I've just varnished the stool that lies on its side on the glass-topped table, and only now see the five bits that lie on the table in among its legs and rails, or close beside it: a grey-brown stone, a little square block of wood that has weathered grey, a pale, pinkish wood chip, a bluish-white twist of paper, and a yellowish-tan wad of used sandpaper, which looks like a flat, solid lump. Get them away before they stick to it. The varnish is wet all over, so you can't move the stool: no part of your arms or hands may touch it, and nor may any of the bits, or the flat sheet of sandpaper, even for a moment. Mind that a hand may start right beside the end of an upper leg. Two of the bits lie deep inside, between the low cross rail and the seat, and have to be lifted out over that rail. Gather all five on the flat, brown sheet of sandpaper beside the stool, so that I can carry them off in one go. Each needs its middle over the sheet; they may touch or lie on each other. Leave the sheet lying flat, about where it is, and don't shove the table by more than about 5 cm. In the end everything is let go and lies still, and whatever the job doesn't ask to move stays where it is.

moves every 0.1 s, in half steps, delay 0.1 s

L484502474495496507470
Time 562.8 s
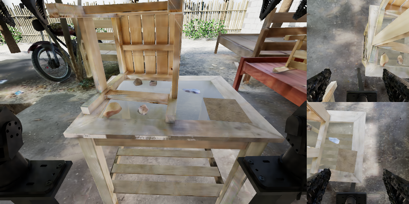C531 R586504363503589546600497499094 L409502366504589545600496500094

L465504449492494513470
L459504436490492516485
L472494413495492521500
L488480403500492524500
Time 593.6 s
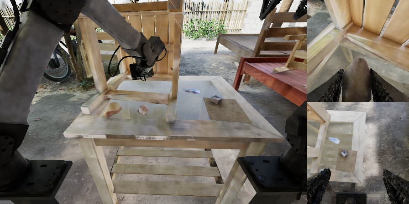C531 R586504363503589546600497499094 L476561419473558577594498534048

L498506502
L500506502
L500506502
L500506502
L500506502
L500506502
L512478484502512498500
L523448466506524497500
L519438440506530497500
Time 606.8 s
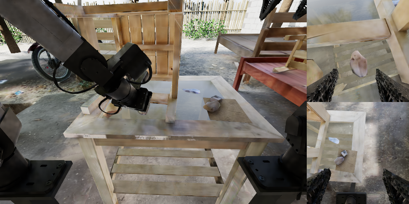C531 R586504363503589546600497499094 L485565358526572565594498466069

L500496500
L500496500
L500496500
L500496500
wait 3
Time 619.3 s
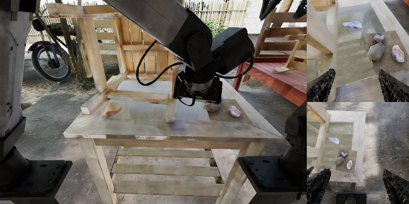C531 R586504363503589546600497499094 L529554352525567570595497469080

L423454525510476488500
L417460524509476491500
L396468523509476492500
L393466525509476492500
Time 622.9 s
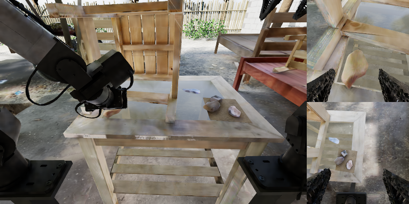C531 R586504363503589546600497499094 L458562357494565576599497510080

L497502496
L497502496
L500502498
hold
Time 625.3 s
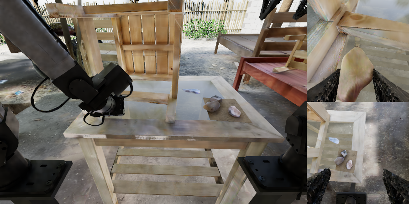C531 R586504363503589546600497499094 L457572363494565576600498510055

L500502498500500500492
L500502498500500500495
L498502498500500500495
L494480491499498504506
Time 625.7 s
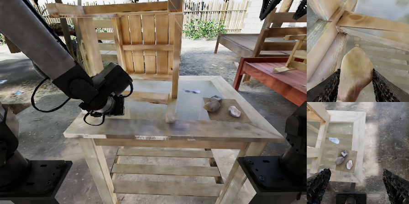C531 R586504363503589546600497499094 L457572363494565576600498510055

L489458482495496509500
L497436468499498504500
L501422459502500498500
L490448465
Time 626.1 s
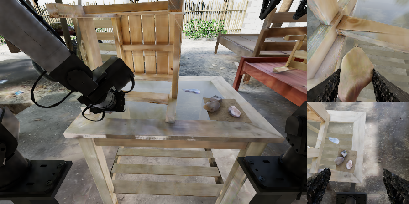C531 R586504363503589546600497499094 L460565360498565576600495507055

L478474479501494506500
L474492490500492510500
L479492495503494508500
L484488499505494505500
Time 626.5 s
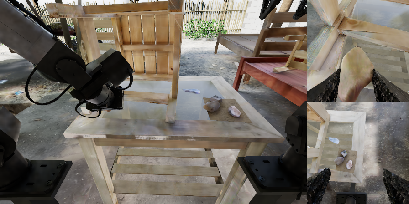C531 R586504363503589546600497499094 L459564357497567574600496508055

L488486500505496505500
L488486502507496505500
L492484503507496503500
L497486505506496501500
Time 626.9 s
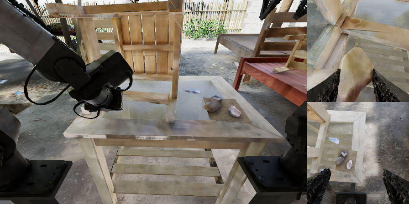C531 R586504363503589546600497499094 L458563357495566575600498509055

L499492504
hold
hold
hold
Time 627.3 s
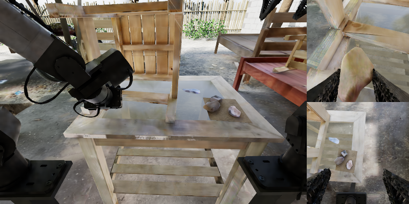C531 R586504363503589546600497499094 L458562357493565576599498510055

hold
L530494495496510501500
L559484490494520501500
L557486491494520501500
L561494488492522503500
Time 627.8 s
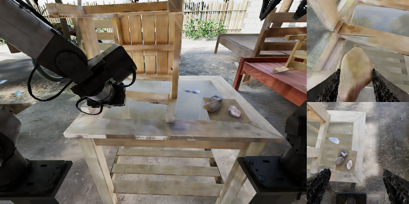C531 R586504363503589546600497499094 L465557357500563578600495504055

L562504482489524508500
L578502479489528508500
L588496478490530504500
L585496476490530504500
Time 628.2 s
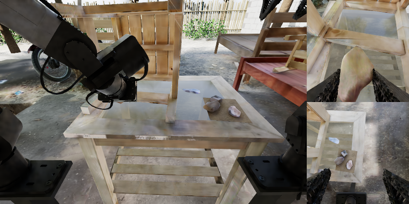C531 R586504363503589546600497499094 L476553356508563577600495494055

L585498476491532506500
L587498476491532506500
L591498475492530503500
L593500473492530501500
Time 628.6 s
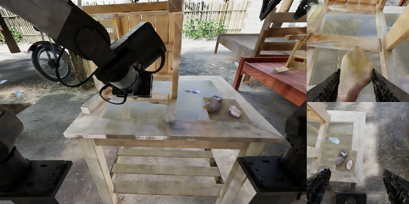C531 R586504363503589546600497499094 L490548353519562576598493482055

L571506478492526503500
L571508478494526503500
L579508477494528501500
L599504472496532499500
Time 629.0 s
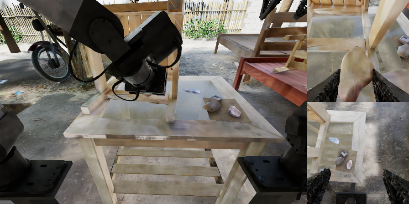C531 R586504363503589546600497499094 L500546351526562574596493472055

L584506478495526497500
L588508480495528497500
L596510480495528497500
L610512476495532497500
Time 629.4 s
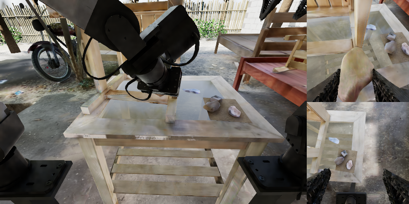C531 R586504363503589546600497499094 L511545349533562571593493463055

L616516477495534497500
L616520481498536498500
L611522486498534498500
L613526488497534496500
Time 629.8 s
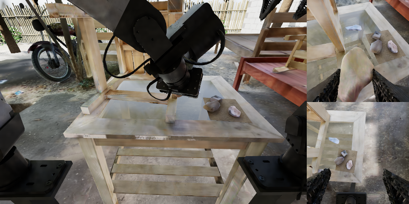C531 R586504363503589546600497499094 L526545347541563567588494452055

L615528487497536496500
L612528488499534496500
L612534490499534496500
L612540492499534494500
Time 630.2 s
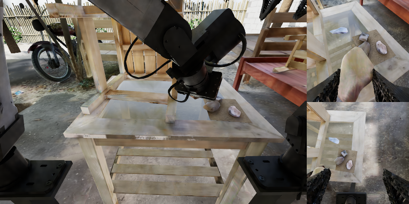C531 R586504363503589546600497499094 L539548347547562562582495443055

L606540493499532494500
L597556496499530496500
L585564500499526496500
L577570502499524496500
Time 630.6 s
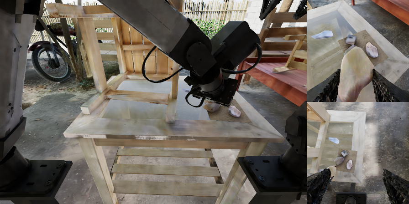C531 R586504363503589546600497499094 L552554348553562558576496435055

L561558500497520496500
L542550497497516496500
L530544497497512494500
L524544498497510496500
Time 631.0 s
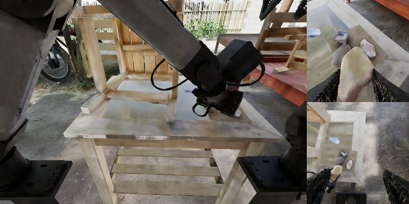C531 R586504363503589546600497499094 L556560347554563556573498432055

L520550497496508499500
L515554495496508499500
L515546495496508499500
L513544496496508499500
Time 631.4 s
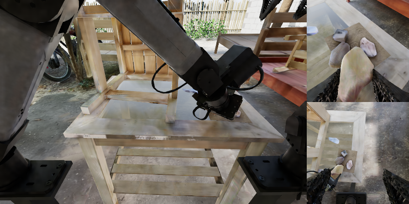C531 R586504363503589546600497499094 L556563347553564556573498432055

L512546496496508501500
L510552496494508501500
L509554494494508503500
L511548494494508501500
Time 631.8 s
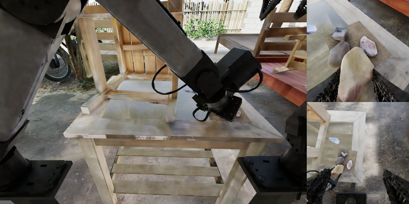C531 R586504363503589546600497499094 L556565347553564555573499432055

L512542496496508501500
L512538496496508499500
L512536496496508499500
L512536496496508499500
L512536496496508499500
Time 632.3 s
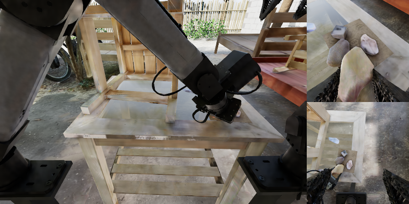C531 R586504363503589546600497499094 L556566347553565555573499431055

L510532496496508499500
L506520497496506499500
L502508500
L498504502
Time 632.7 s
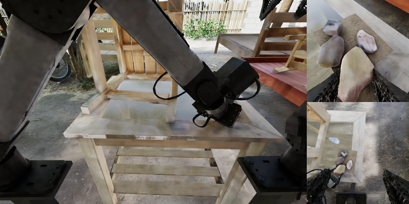C531 R586504363503589546600497499094 L558570346555565552570497429055

L496504503
L496504501
L496502501
L496502501
L496502501
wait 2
R485516521500486502500 L498500500500498502514
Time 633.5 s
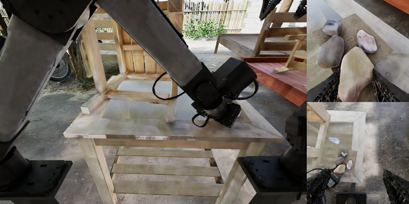C531 R586504363503589546600497499094 L558570347555566552570497429055

R470532541503472506500 L498500500500498502514
R469534544503470506500 L498500500500498502509
R460548553503462508500 L498472500502498500500
R455552560505458507500 L496444499502498498500
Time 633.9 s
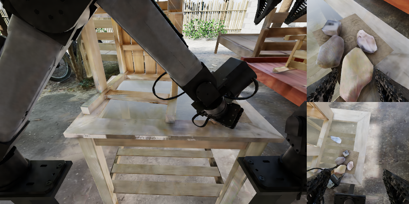C531 R583508367497589545600499509094 L558570347555566552570497429069

R458544551505462505500 L496440499
R456550554505460507492 L495424497501502496500
R454554556505458507492 L497408492501504492500
R459550545505464507495 L499406494503504491500
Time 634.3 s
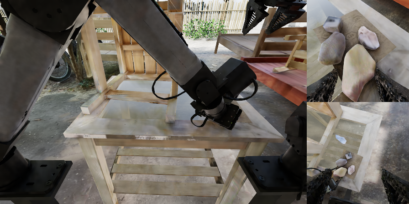C531 R578516373488589544597501526087 L556569346553567551570498429069

R455556548505462507493 L487410484499510496500
R451558546507458507494 L473422472496516503500
R456550542507464507500 L471436470495514505500
R456552540507464507494 L457440462493520509500
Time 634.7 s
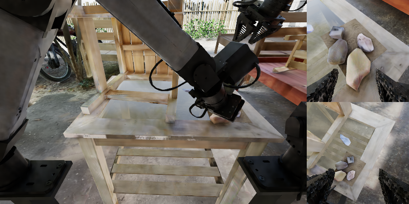C531 R572525378479589541591503541080 L554561344555568548567498426069

R457550537508466509494 L442444453490524512500
R453554538508464509500 L424448443489528518500
R462544528505470507500 L446450456492522511500
R462544526507470507494 L444454456492522511500
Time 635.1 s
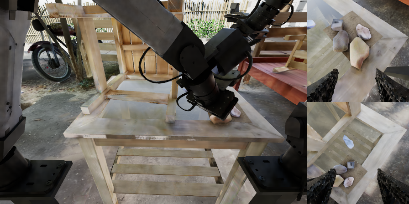C531 R568532383472587539585503553075 L545557339554574540560500420069

R458546527509468509494 L435466452490524514500
R452558528508466509500 L416472443489528518500
R459550523506472509500 L438466455492522511500
R459548521506472509495 L438464455491524509500
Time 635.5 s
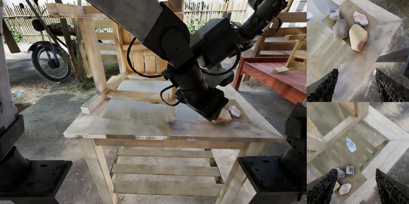C531 R564539386466586538577503563069 L536556332551580531552501414069

R459548521508470509495 L431468452490524512500
R451560522508466509500 L414472445488528516500
R458552515506472509500 L434470456492522511500
R458554513506472509500 L434470456491522509500
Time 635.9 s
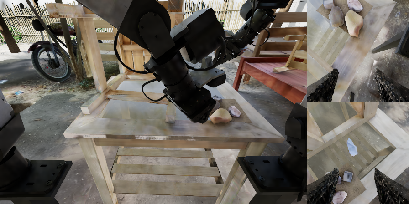C531 R560546389460585536569502572065 L527554326549584523542500409069

R458554515508470511500 L426474453491522509500
R452564514508468511500 L412476447490526514500
R449574510508466511500 L419460450491526508500
R451570508508468511500 L434454454494524503500
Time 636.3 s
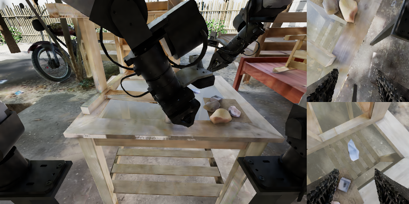C531 R556554391455583533560501580065 L517552321546587516533499406069

R455560509510470511500 L441458459494522501500
R461548508508476509500 L450466466496518501500
R464540506508478509500 L465476471496514501500
R468536503506480509500 L474484480496510501500
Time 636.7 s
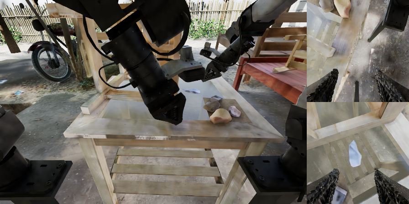C531 R552561393450581532552498586065 L511548317548587512527499404069

R469536499504482510500 L483488482496508501500
R473534496501484508500 L485488484496506501500
R473532494499486508500 L486486486496504499500
R473532494499486508500 L488486486
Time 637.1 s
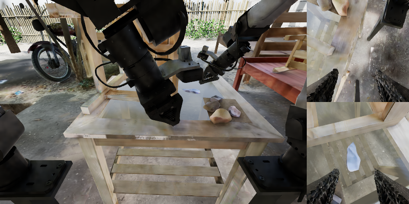C531 R551564394448579532547495588065 L511548317547588511525498403069

R472532492499486508500 L490486487
R474530490497488509500 L492492491
R478524487497490509500 L497498494
R480520487495490509500
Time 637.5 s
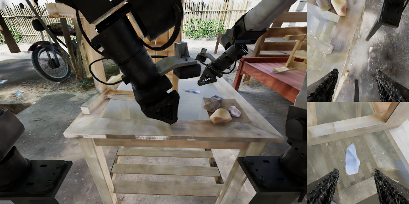C531 R550566395447579532545494589065 L509546315548587509524497403069

R481520485495492507500
R481518485493492507500
R482518487495494507500
R484516486495494507500
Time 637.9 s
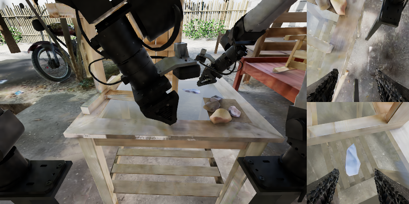C531 R549567395445578530543495590065 L509546315548587509524497403069

R490510489497496505500
R495502495
hold
hold
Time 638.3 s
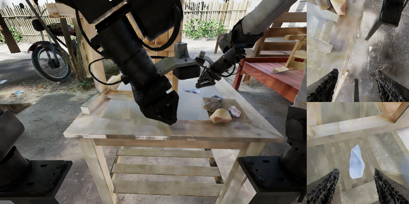C531 R547568393443577528541497591065 L509546315548587509524497403069

hold
hold
R490526504
R481550505500502498500
R475560506
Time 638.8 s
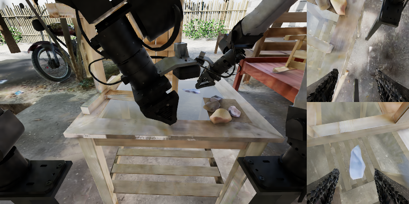C531 R546571393443577528540497591065 L509546315548587509524497403069

R475554510
R492534515502506498500
R505524515502508498500
R512512514500508498500
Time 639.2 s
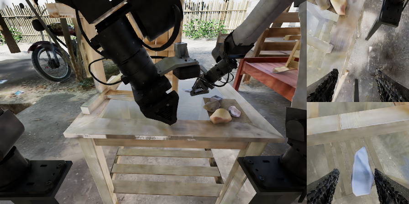C531 R542577393442576527538497592065 L509546315548587509524497403069

R514502512498508498500
R516502510495508497495
R516502510495508497495
R516502510495508497492
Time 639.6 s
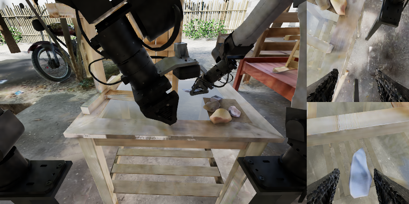C531 R541577394441576527538496592060 L509546315548587509524497403069

R516502510495508497492
R516502510495508497492
R511502508495508497492
R513502508497506496492
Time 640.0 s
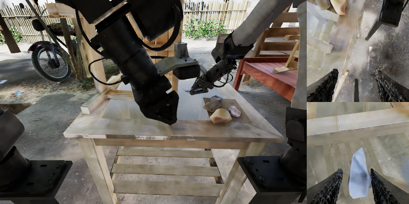C531 R541577394441576528539497592048 L509546315548587509524497403069

R511502506497506496492
R509502503499504496492
R506502501500502498492
R504502497500502498492
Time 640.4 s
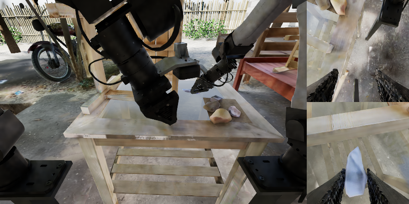C531 R543577395443577529541497591037 L509546315548587509524497403069

R502502498500500498492
R502502498500500498492
R502502498500500498495
R502502498500500498506
